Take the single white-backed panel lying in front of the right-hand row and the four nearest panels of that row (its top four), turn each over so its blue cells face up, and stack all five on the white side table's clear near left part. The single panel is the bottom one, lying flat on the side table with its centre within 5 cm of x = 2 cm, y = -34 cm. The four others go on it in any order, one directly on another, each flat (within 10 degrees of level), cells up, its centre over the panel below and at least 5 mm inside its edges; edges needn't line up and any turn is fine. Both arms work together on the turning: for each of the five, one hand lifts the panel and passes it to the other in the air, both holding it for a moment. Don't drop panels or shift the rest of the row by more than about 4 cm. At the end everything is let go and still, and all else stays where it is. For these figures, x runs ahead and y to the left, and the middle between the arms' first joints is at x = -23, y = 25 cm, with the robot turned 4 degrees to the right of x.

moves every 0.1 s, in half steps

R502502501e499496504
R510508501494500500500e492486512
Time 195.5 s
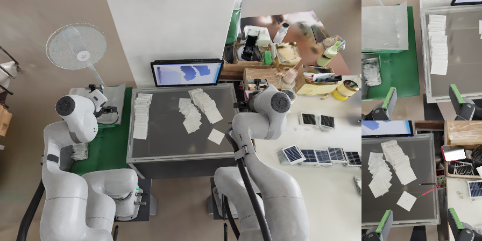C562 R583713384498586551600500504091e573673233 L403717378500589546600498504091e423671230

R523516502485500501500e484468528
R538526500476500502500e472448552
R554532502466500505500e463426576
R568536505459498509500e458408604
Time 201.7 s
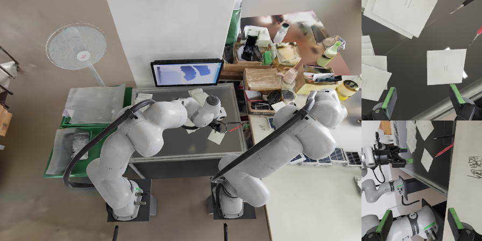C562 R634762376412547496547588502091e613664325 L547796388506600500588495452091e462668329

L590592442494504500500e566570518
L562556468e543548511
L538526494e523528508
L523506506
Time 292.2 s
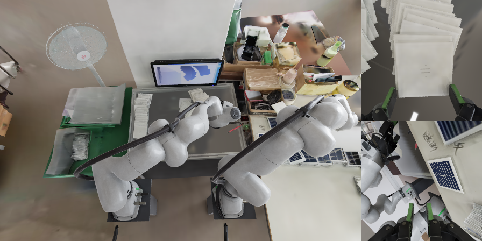C562 R648768369412548497545580460025e619671330 L559812422480588542586495551091e487702329

L521520518497496508500
L522522516495496507500
L523522514495498507500
L521524512494500506500
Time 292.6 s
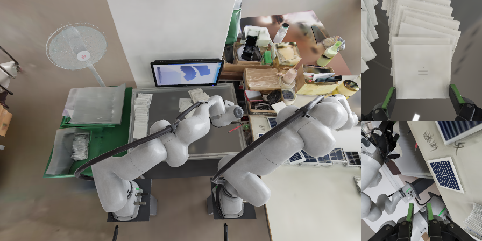C562 R648767369412548497545580460025e619671330 L559812423476588542585498553091e487706330

L521524512494500504500
L520524509495502502500
L519524507
L517524506
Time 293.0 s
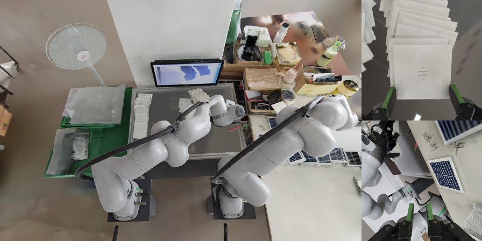C562 R648767369412548497545580460025e619671330 L560812424474587541584500554091e488710331

L516524503496502501491
L516524503496502501491
L515526501496502501492
L514526503
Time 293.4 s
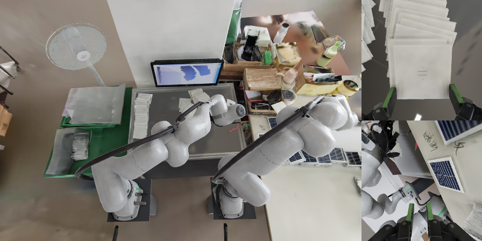C562 R648767369412548497545580460025e619671330 L561812425473588540584501554090e488711331

L515526501
L513524500
L513522498
L513520498
L500500500500500500490
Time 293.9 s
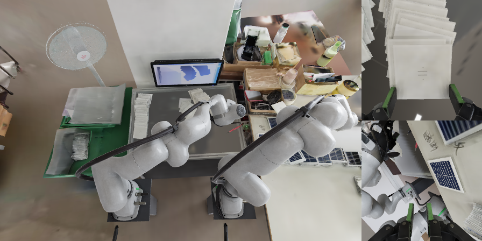C562 R648767369412548497545580460025e619671330 L561812425473588540584501554090e488712332

hold
hold
hold
hold
hold
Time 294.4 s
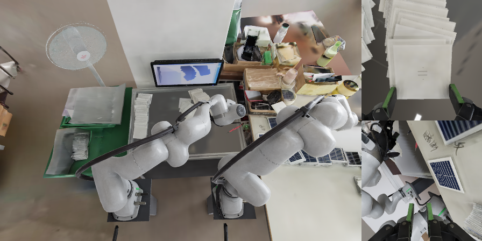C562 R648767369412548497545580460025e619671330 L561812425473588540584501554090e488712332

hold
hold
hold
hold
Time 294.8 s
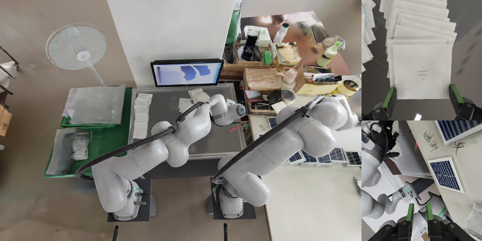C562 R648767369412548497545580460025e619671330 L560812425473588540584501555090e488712331

hold
R500500500462520500500 L503492499
R500500500427538498500 L505482498499502497490
R500500500395556498500 L507460492498506493490
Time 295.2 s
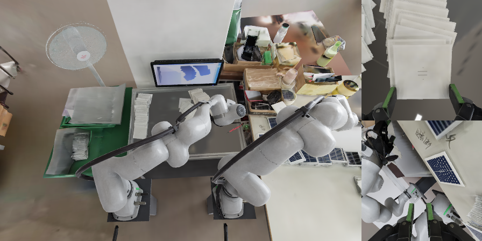C562 R648767368412547496540570441025e619671330 L561812425473588540584501554090e488711331

R501502504381564495500 L509440486498510489490
R499502510377566496500 L513418469497514484490
R497502514379566494500 L513404451496518482490
R499502516406552495500 L508418448494514485490
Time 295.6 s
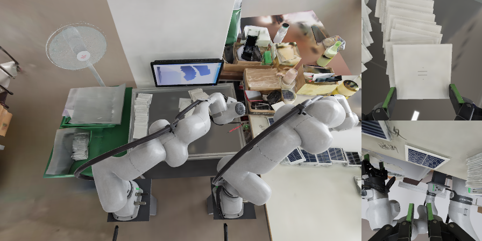C562 R648767367412547495520528406025e618672332 L564805424481589542587496549090e487704330

R499502516415548496500 L506424432493516485490
R499502515417548497500 L510430421491518482490
R499502515417548497500 L514432416492522480490
R499502515415550496500 L514430410491524478490
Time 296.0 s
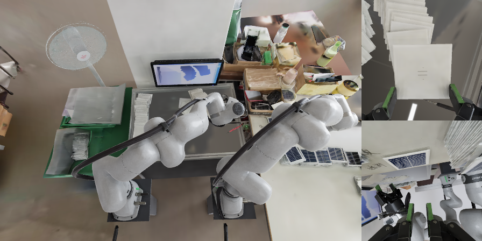C562 R648767367412547495496481402025e617673335 L567795416493591540590489541090e483689325

R499502515414550498500 L516428406491524476490
R499502515412550497500 L516426404492526474490
R501502515437536497500 L507442424494520481490
R475500529452528498500 L506446428494520481490
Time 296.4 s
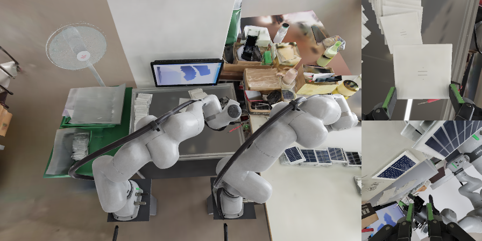C562 R648767367412546495479450416025e616674338 L571788406505592538593481533090e478679322

R448496546461524497500 L510448429493522478490
R424492556463524498500 L517444426492524474490
R431492546471520498500 L509452442494520481490
R424490543473520497500 L507452449494520481490
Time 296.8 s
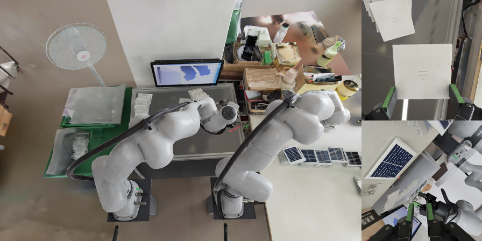C562 R640767373411545492474435429025e611673341 L573782397519592534593473524090e472672320

R419490544472524495500 L508450452495520479490
R412490548470528494500 L513450451494522475490
R427490538477524494500 L507458462496518482490
R423490539477524494500 L502460469498516482490
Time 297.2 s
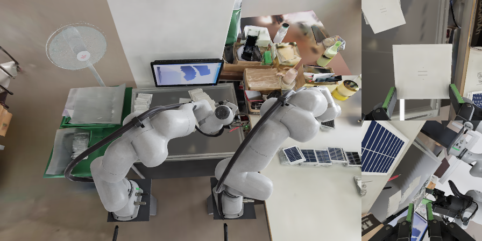C562 R630766379411545491469426440025e606670341 L575779392530591530592465516090e467668320

R420490542475526493500 L503460473498516482490
R410490547470528494500 L507458475496518480490
R426492538477524494500 L503464480497514484490
R423492539477524494500 L501466485498512489490
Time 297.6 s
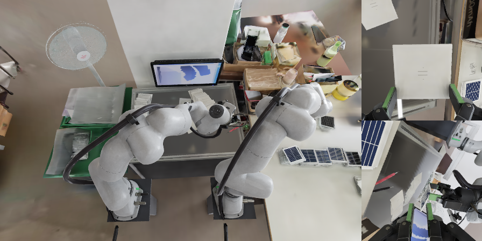C562 R620765384411545491464420452025e600666341 L575776389538589525590458511090e464666322

R418490542475526493500 L502468488499510489490
R410490547470530494500 L506468487499510489490
R426490536477524494500 L506470489501508492490
R424490537476524496500 L503472491500506494490
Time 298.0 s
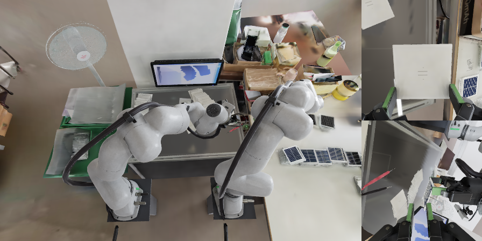C562 R610764390411545491460415465025e595663340 L575775389541588523589456508090e462665323

R421490538474526495500 L503474492502504494490
R415490543472528497500 L505474493502504494490
R426492536478524497500 L505476493
R432492532480522495500 L504476495
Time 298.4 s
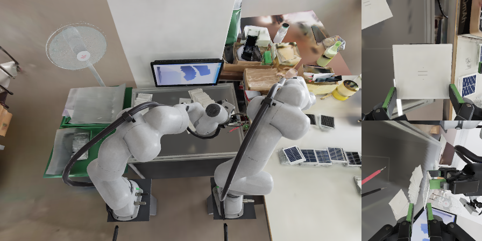C562 R602763395411545492457412478025e591661339 L576775388542588523589455507090e461665324

R442492528482522496500 L501478496
R446492528482522496500 L499486497
R449492525484520497500 L499494497
R454494522488518498500
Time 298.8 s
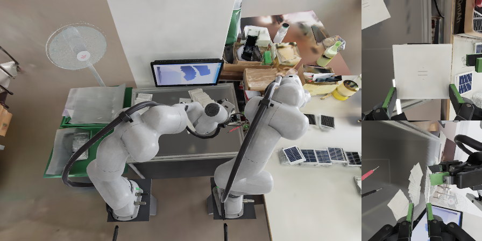C562 R595763398412546492455412488025e589660338 L576772388544587523588454506090e460664323

R459494520490516499500
R464496517490516499500
R467496516492516497500 L503502503
R467496516492516497500 L503500503
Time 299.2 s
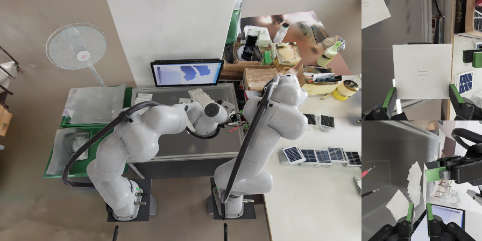C562 R592762400412546492455411492025e587659337 L575772388544587523588454506090e460664323

R467494516492516497500 L503500503
R470494513494514498500 L503500503
R475496510496514499500 L503500503
R480496508496512499500 L503500503
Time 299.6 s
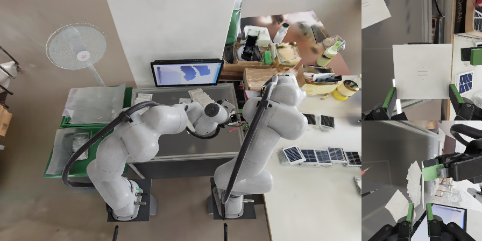C562 R590762401412546492454411495025e587659337 L575772388544587523588454506090e460664323

R483498507498512499500 L503500503
R485498507498512499500 L503500503
R485498507498512499500 L504500501
R486496504498510499500 L504500501
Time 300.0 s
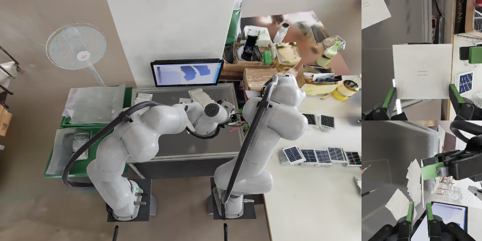C562 R589762402411546495454411497025e586658336 L575772388544587523588454506090e460664323

R489496502498506499500 L504500501
R494496500 L504500501
hold
hold
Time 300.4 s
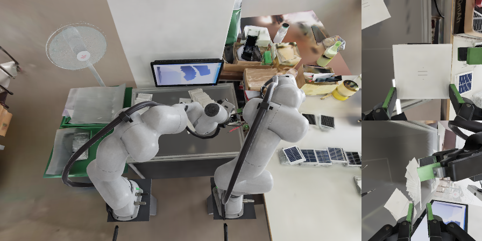C562 R588761402411546497454411498025e586657334 L576772388544587523588453506090e460664323

L502504501
R502504501 L502504501
R502502501 L502504501
R502502501
R502502501
R501502503
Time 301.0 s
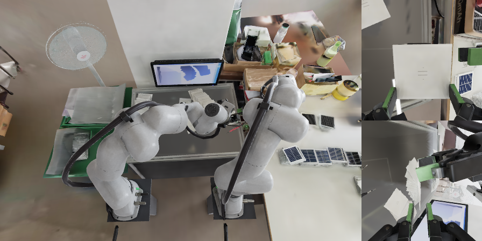C562 R588761402411546497454411499025e586657334 L576772388544587523588454506090e460664323

R502502501
R502502501
R502502501
R501502503
R502502501
R501502503
R501502503
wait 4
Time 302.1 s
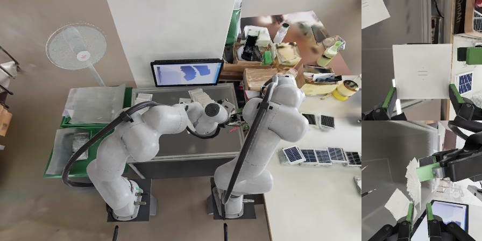C562 R588762402411546496454411499025e586657334 L576772388544587523588454506090e460664323

hold
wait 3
R492504497
R484508499
R473514499503502499500
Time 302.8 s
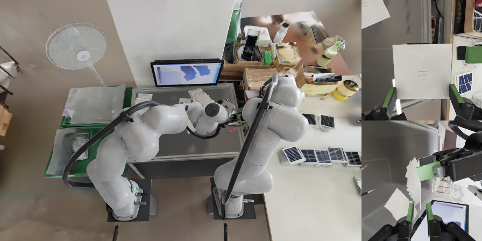C562 R588762402412546496454411499025e586657335 L576772388544587523588454506090e460664323

R463520498
R455526495
R452526492
R465518490
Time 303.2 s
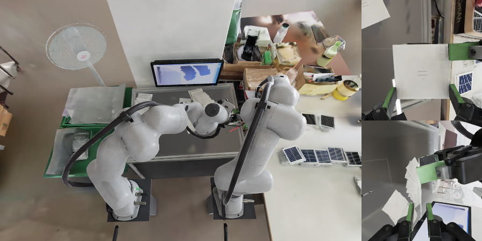C562 R583765403412546496454411499025e584657335 L576772388544587523588454506090e460664323

R478510490
R489502490503504497475
R494500492503504497475
R494498492503504499478
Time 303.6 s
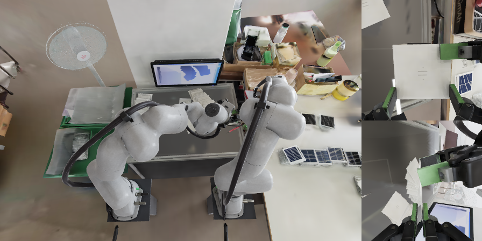C562 R580766403412547495453412499007e584657335 L576772388544587523588454506089e460664323

R493498491503504499488
R497498490
R497498490
R496498492
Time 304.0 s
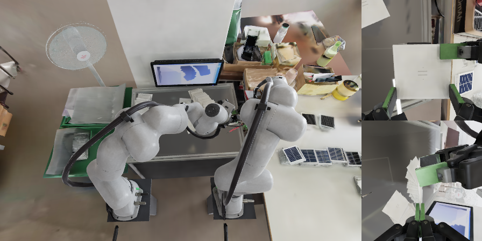C562 R580766403412548497452412499002e584656334 L576772388544587523588454506089e460664323

R496498492 L497496503
R494498494 L497496503500498500514
R494498494 L497496503
R494496494 L497494503
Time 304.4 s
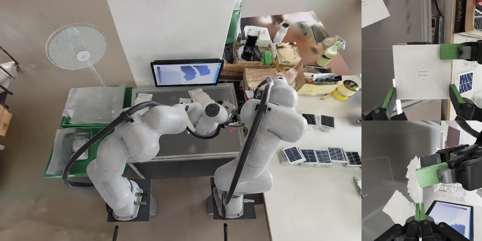C562 R580766402412548498452412499002e584656333 L576772388544587523589454506091e460664323

R496496494 L497492503
R497498497 L496486501
R497498497 L492478497
R497500497 L482470496501496503500
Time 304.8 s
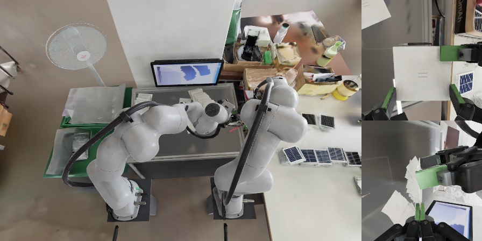C562 R580766402412548498452412499002e584656332 L576772388543587523589454506091e460664323

L470460494502492505500
R527492496513492500498 L463456498504488508500
R554480496525486500498 L455462495503486510500
R585472491536482500498 L452476492502486511500
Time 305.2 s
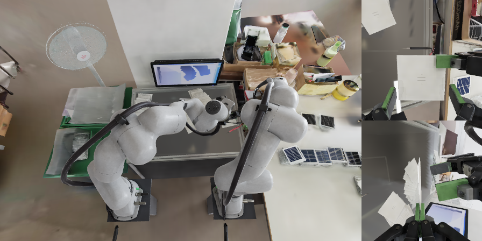C562 R579765401411546497454411494002e584656332 L573766390541588526589456509091e458661320

R608466487540480499498 L451490494502488513500
R598472492532484498498 L460500493502490511500
R598478485530482498498 L463506496502490511500
R598484481533480497498 L466510499502490511500
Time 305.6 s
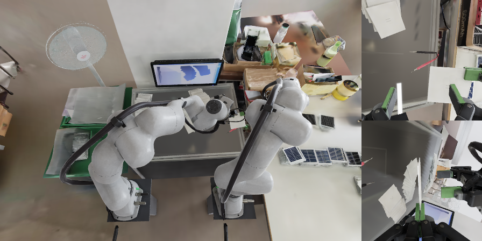C562 R591761397411545499456414475002e587655331 L568763392535589530591460513091e456659317

R593488481531480496498 L469510498501492511500
R600492475531480496498 L470510502501492509500
R604496468530480498498 L473510505501492509500
R607498465530480498498 L474512508503490510500
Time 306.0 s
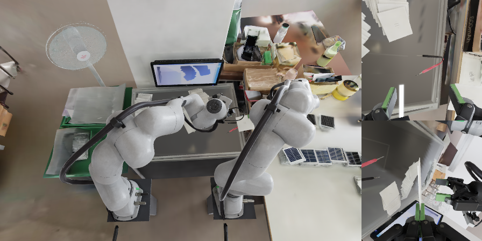C562 R602758391411546499459420455002e591656330 L564764394530590532592464517091e456659317

R609502461532480498498 L476514509503490510500
R610506458532480498498 L480516510503492510500
R611508456532478498498 L482516511503492510500
R609510453530478498498 L484518516502492511500
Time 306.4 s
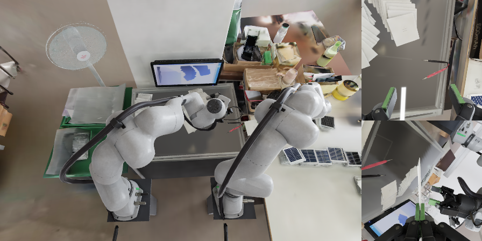C562 R614758384411546499464429439002e596658331 L560766397525591534592467521091e456659317

R610512451530478498498 L487522519502490511500
R608514451530478498498 L491524520503492510500
R607516448530478498498 L495530521503492510500
R607520448530478498498 L496536524503492510500
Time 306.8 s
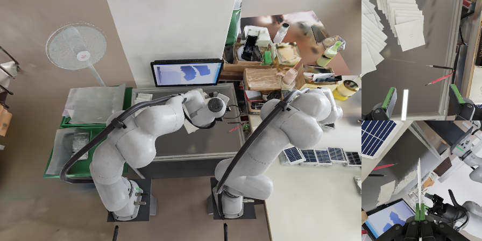C562 R626759375411546499470441425002e602661332 L557767400520591536592470524091e457659317

R600520450528480497498 L498536523503492510500
R600524450528480499498 L500538525503492510500
R599526447530478500498 L500540525503490510500
R587524456526480498498 L501536522504492508500
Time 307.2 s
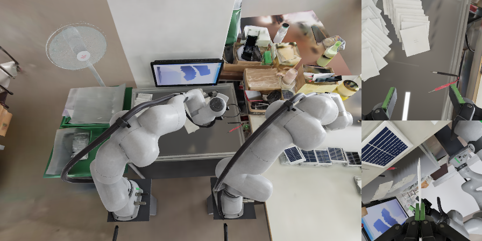C562 R637761367411546499476453415002e607664333 L556770404515591538592474528091e460662318

R567520472558464499498 L502540526503492510500
R546512488590446502498 L501544528505490510500
R532506498616432502498 L502550532504490512500
R528504503628426502498 L503554533504490512500
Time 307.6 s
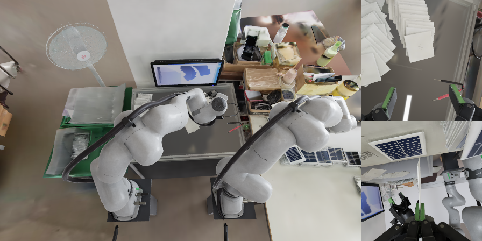C562 R641763364411545499500496400002e612666332 L554774409509591539592477532091e463664320

R527502501635424500498 L503556533504490512500
R527502501637424501498 L506556532505490510500
R528500499640426500498 L507556530505490510500
R527500501642426500498 L507556530505490510500
